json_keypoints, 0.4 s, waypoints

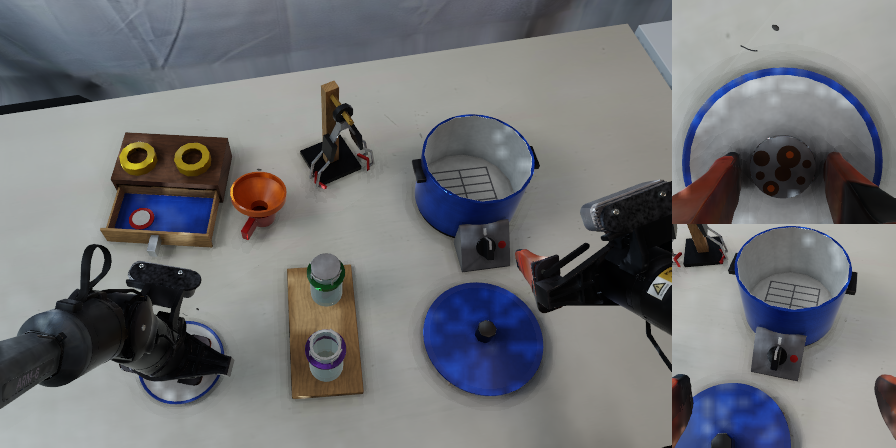R 236 -266 196, 76 11 -65, 14 -99 -1, 99. L 266 179 18, 16 -7 -98, -41 -91 0, 43. Camera -9 39 743, 50 -11 -86, -21 -98 0
{"right": {"points": [145.4, -279.2, 273.8, 228.1, -207.3, 196.8, 244.3, -325.2, 195.9]}, "left": {"points": [247.3, 187.3, 136.1, 253.4, 149.7, 18.0, 279.3, 207.4, 17.9]}}

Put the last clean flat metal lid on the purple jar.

{"right": {"points": [145.6, -279.3, 273.8, 228.1, -206.9, 196.9, 244.5, -325.5, 196.0]}, "left": {"points": [285.9, 193.0, 175.1, 293.4, 156.0, 56.9, 317.6, 213.9, 57.0]}}
